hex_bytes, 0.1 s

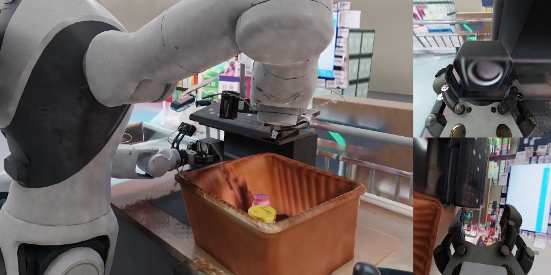R 160 169 911, 8 24 97, 10 -97 23, 83. L 0 415 1256, 76 8 65, 65 0 -76, 109. Camera 483, 0 27 96, 100 1 0

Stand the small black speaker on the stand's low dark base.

8008008008008008004F58008008008068007FB103
